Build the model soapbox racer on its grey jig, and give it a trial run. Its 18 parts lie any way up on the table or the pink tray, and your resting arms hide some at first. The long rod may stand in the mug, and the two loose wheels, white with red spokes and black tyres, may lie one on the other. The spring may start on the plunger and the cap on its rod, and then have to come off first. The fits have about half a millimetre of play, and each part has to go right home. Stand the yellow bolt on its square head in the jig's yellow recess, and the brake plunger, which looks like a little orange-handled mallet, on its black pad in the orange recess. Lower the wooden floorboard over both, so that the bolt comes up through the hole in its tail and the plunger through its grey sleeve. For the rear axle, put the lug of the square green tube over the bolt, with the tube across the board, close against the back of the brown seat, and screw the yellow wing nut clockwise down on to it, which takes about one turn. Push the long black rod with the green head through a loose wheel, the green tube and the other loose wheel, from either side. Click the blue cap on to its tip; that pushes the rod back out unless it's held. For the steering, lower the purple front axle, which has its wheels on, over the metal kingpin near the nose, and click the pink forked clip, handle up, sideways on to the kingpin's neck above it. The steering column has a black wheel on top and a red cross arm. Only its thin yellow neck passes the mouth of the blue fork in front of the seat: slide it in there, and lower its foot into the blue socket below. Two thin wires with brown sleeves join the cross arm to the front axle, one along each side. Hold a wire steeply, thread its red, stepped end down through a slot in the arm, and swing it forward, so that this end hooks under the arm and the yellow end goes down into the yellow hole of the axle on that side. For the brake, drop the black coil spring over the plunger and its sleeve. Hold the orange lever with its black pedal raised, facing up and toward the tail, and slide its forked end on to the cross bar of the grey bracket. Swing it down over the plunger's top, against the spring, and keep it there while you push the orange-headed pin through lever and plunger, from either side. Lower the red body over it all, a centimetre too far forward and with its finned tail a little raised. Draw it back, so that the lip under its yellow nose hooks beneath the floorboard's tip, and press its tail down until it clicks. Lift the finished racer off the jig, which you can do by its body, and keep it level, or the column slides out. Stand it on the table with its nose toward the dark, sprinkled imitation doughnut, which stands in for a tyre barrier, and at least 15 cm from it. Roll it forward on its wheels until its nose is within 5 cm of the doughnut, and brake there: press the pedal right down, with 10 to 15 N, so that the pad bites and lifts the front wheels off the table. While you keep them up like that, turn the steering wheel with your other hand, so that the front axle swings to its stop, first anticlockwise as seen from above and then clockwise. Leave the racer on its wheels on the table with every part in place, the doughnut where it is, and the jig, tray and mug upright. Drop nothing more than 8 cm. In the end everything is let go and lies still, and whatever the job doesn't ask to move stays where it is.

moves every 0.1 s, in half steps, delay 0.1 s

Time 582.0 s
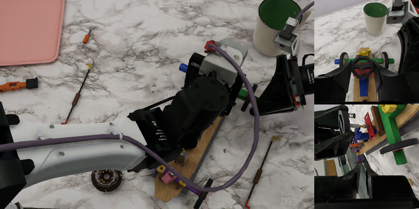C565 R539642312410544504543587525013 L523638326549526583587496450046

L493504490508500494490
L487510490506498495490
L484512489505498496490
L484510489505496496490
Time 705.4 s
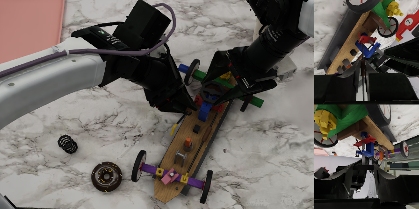C565 R519638320458589482543502410046 L509638311562579504573441533010

R503498508492512499490 L503496500
R504498505492510499490 L504498502
R504498505494508499490
R504496505494506499490 L502500503
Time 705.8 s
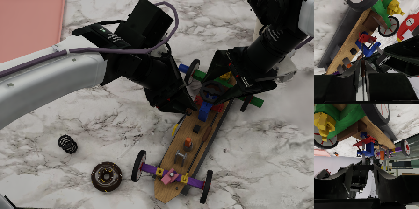C565 R519638320457588481541500409046 L509638311560580504575442533010

R504498505494506499490 L502500503
R504498505496506501490 L502500503
R504496505 L502500503
R502492503 L502498503
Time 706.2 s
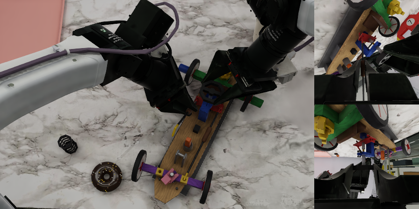C565 R519639321457588479539498408046 L509638311560580504575442533010

R501492502 L502498503
R500492500 L502498503
R500492500 L502498503
R500494500 L502498503
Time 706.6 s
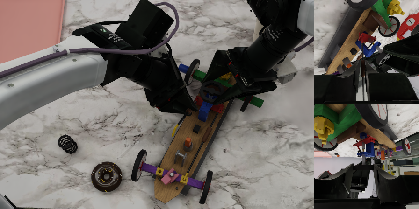C565 R519639321457588479539497408046 L509638311560580504575442533010

R500494500 L502498503
R500494500 L502498503
R500494500 L502498503
R500494500 L502498503
R500496500
L501500502503500498491
R500498500
L501502502506502498491
R500500500500502500490 L499504498
R500502500 L498506497506502498491
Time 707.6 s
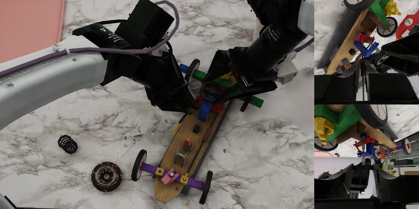C565 R519639321457588479538497408046 L510637311561579505574441532010

L498506497507502500491
R500504500501502502490 L498506497509502498491
R502504499 L496508495509502498491
R502506499501504502490 L495508496510504497491
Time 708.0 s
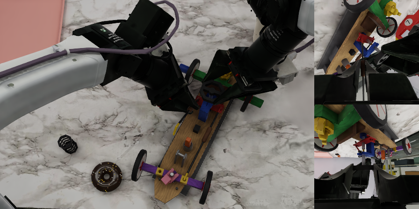C565 R519639321457588479537496407046 L510638312561579506574441532010

R500506497 L495508496512504496491
R500508497 L495508496513504498491
R502508496 L495510496515506496491
R500508497501506502490 L496510498515506496491
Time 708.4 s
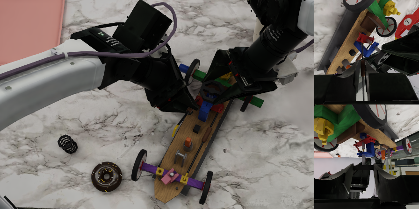C565 R519639321457588479537496407046 L510638311562578507573439531010

R502510496501506502490 L496510498515506496491
R502510496501506502490 L496510498515506496491
R500510497 L496510498515506496491
R500506500 L496506498513506498491
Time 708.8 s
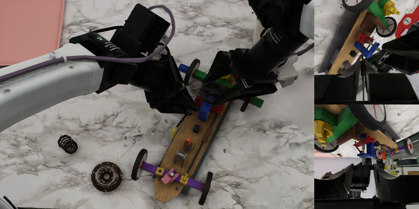C565 R519640321456588481534497406046 L510639311563577509572437528010

L495502496513506498491
L495502496512504499491
R500502497 L496502498512504499491
L496500498507504500491
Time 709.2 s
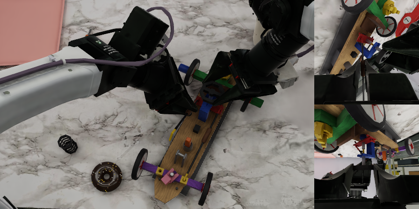C565 R519640321456588482533497406046 L509640311565576510572435525010

L497500500506502501491
hold
hold
hold
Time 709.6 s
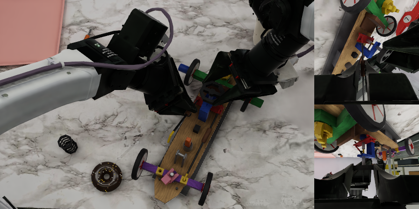C565 R519640321456588482533497406046 L509640311565575511572434522010

hold
hold
hold
hold
L499500498
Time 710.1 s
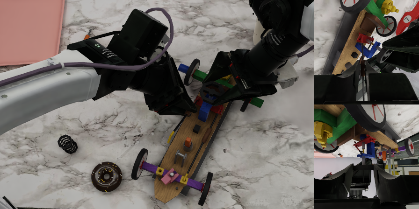C565 R520640321456588482533497406046 L509640311565575511572434522010

L499500498500500500491
L498502497503500498491
L498502497505502496491
L498504497508502497491
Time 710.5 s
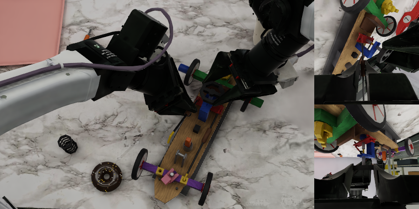C565 R519640321455588482534498406046 L509640310565575512572434521010

L498504497508502497491
L498504497509502496491
L499504496509504496491
L500504497509504496491
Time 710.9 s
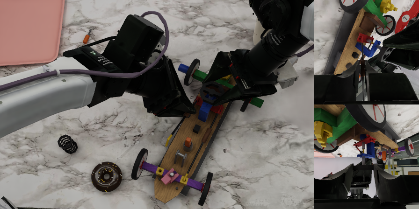C565 R519640321455588482534498406046 L508641310567573514570431518010

L500504497511502494491
L500506497512502496491
L500504497512502496491
L503504500512502496491
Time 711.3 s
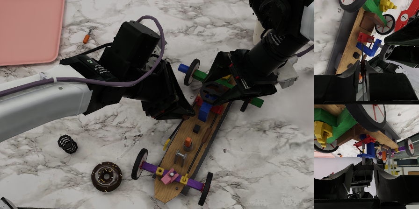C565 R519640321455588482534498406046 L508642309569570517569429515010

L501504502511502494491
L501504502511502494491
L502504499511502494491
L502504499512502493491
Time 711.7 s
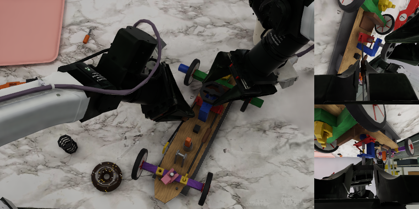C565 R519640321455588482534498406046 L507643309571568520567427511010

L502504499512502493491
L502504499512502493491
L503502500511502494491
L503502500512502496491
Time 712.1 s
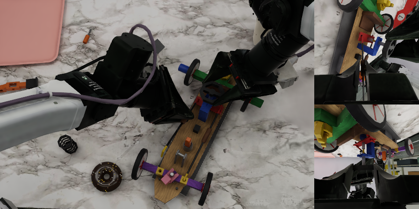C565 R519640321455588482534498406046 L507644308573565523565424507010

L503502500512502496491
L503504500514502495491
L503504500512502493491
L503502500509502496491
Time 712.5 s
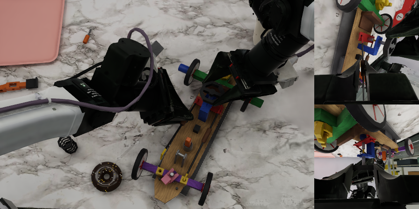C565 R519640321455588482534498406046 L507645307574562526564423504010

L504502502508502497491
L504500502506502498491
hold
hold
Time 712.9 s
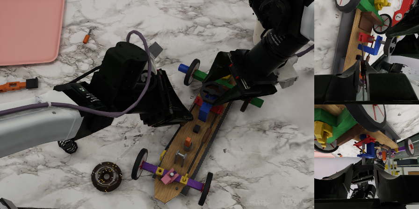C565 R519640321455588482534498406046 L507645307575560527562422501010

hold
hold
hold
hold
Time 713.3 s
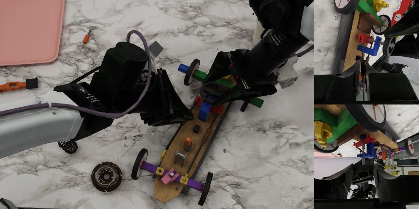C565 R519640321455588482534498406046 L507645308575560528562422500010

hold
R500500500499502498516
R500502500499502498516
R500500500500502500514
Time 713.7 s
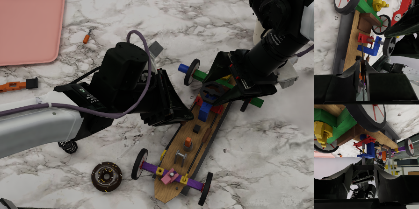C565 R520640321456588482534497406053 L507645308575559528562422499010

R497496502
R497494502
R496492501
R496494501
R496492501
R497492502
R504482505
R510472507
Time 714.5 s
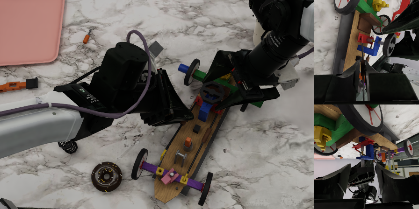C565 R520641320457588481533496406060 L507645308575559528562422499010

R520456507
R527438509
R516426488504496502500
R502424463504494502500
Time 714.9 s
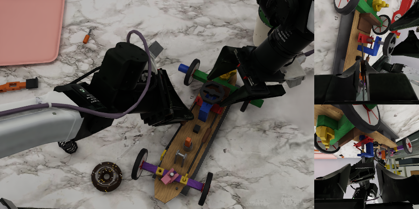C565 R523638322456588481531495405060 L507645308575559528562422499010

R488430431510484503500
R477436417518476504500
R474460412531458504500
R476480418544444505500
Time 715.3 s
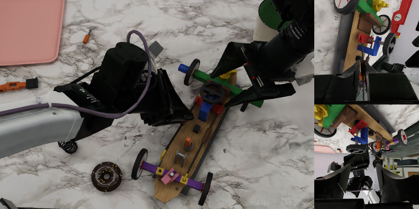C565 R522628314455588485535502406060 L507645308575559528562422499010

R483496438556430505500
R485504454569422505500
R485504464578418507500
R485504466583416507500 L499504498502498499491
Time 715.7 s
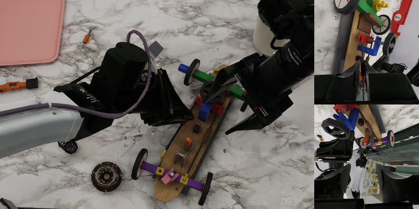C565 R519626301456589490560522423060 L507645308575559528562422499010

R483502470586414508500 L498506497505498496491
R482502476587412509500 L496508495511498494491
R480502477588412511500 L500504500516496491491
R480504480588414511500 L499504498518496491491
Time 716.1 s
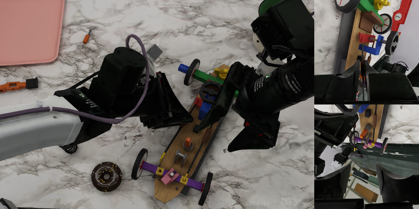C565 R518626293452588503581545463060 L506647307576557530561421498010

R478504477588416511500 L498506497518496491491
R475500476588418511500 L498506497518498491491
R470512470577430509500 L496506498518498491491
R467522463564444509500 L496506498518500491491
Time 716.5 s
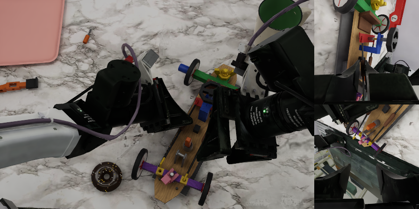C565 R516628284444582511583554513060 L506649306579550535556418491010

R465536461548464507500 L498506501516500495491
R464538462534480505500 L500504503515498496491
R467526483525492506500 L500504507509498498491
R467514500520502507500 L502502509507498500491
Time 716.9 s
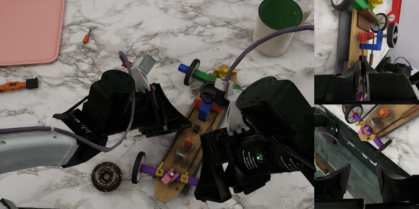C565 R514634273441580512576551540060 L506650305581545538553417486010

R472500516516506508500 L502502509
R476494521514506509500 L502502509
R478490521513504508500 L502502509
R480490520513502508500 L500502507
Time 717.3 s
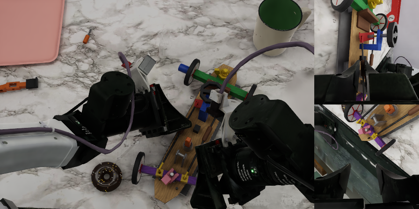C565 R513636271441579514576550541060 L506650305581545538553417485010

R482492519512502506500 L499500506
R483492518510500507500
R485492514509500506500
R490496510506500505500
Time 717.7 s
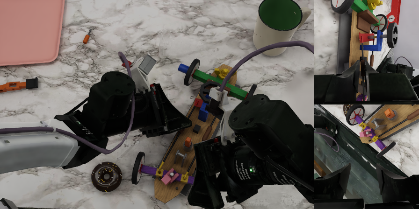C565 R512636273439578517576550542060 L506651306581544539553417484010

R495498506
hold
hold
hold
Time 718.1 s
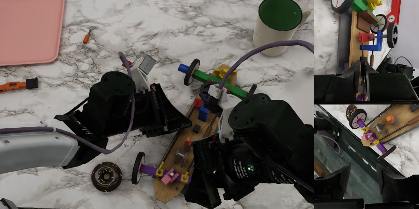C565 R510635274438576519575551543060 L506651306581544539553417483010

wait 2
L500500500502500499491
L499500498503500498491
L499500498505500496491
L499500498506500495491
L498500497506500495491
L499500498505500496491
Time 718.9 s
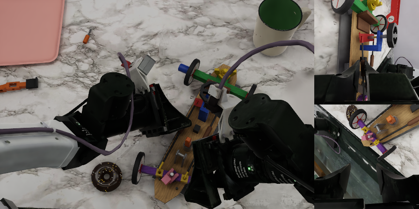C565 R510635274438576519575551543060 L506651306581543540553417483010

hold
hold
hold
hold
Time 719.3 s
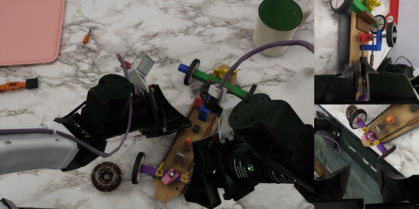C565 R510635274438576519575551543060 L506651306582542540552416482010

hold
hold
hold
hold
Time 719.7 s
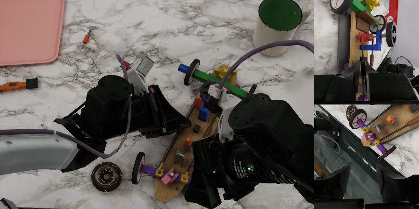C565 R510635274438576519575550543060 L506651306582541540551416481010

L500502497
L500502497502500499491
L499504496505500496491
L500504497508500497491
L500504497508500497491
L501500502508500497491
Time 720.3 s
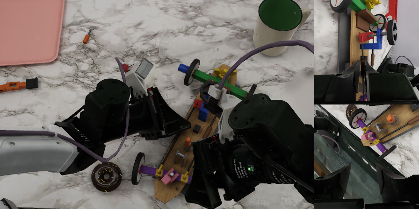C565 R511635274438576519575550543060 L505652305582539541550416479010

L500500500506500498491
hold
hold
hold
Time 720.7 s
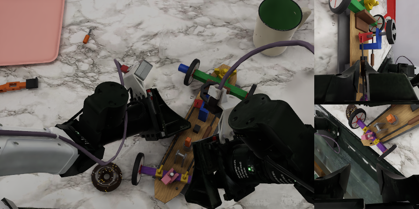C565 R511635274438576519575550543060 L505652305583537542549416477010

hold
L501502502503500500491
hold
L502504503506500501491
L502504503508500501491
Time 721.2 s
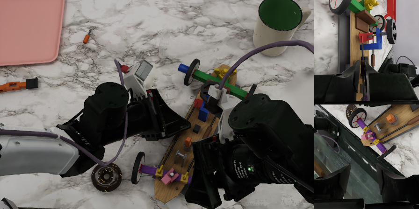C565 R511635274438576519575550543060 L506652305583537543549416476010

L502502506507500500491
L500502510
L500500510
L500500510
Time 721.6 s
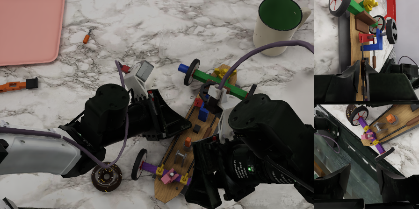C565 R511635274438576519575550543060 L506653306583535544550417473010

L500500507
L501500504
L501500504
L501500504
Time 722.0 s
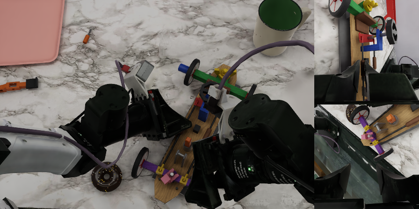C565 R511635274438576519575550543060 L506653306583535544549418472010

L501500504
L501500504
hold
hold
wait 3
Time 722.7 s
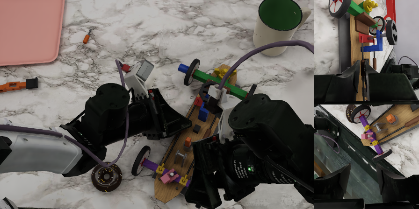C565 R511635274438576519575550543060 L506653306583535544549417473010

hold
hold
hold
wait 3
R502500503498502501500 L500500500500500500514
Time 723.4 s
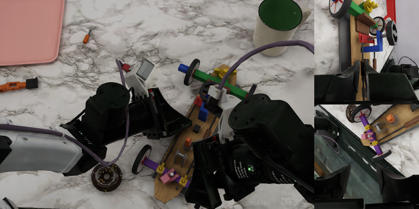C565 R511635274438576519575550543060 L506653307583535544549417473010

R508498507498506504500 L499500498500500500512
R518498511495510514500 L499500498500500500511
R529496515492516523500 L499496498
R542488523489524538500 L490490500
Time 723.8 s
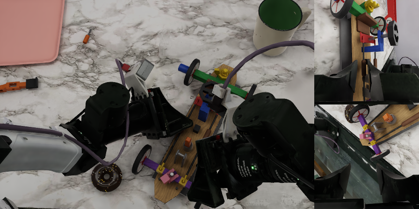C565 R513636275438576519576552540060 L506653307583536544550417473021

R546478528489528551500 L480486500
R547472529486530558500 L460476500501498502505
R546468528484528562500 L444468495498496504505
R534468519486520558500 L424460485493490510508
